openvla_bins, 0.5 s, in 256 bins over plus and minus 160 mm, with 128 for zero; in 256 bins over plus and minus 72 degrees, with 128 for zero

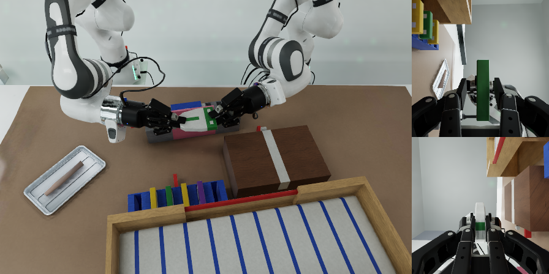R -68 -41 799, 98 18 -12, -1 60 80, 17. L 20 -51 809, -85 43 -31, -1 -60 -80, 40. Camera 860, 0 -60 -80

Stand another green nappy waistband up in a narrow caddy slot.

127 129 128 128 128 128 1 128 128 126 127 128 128 0
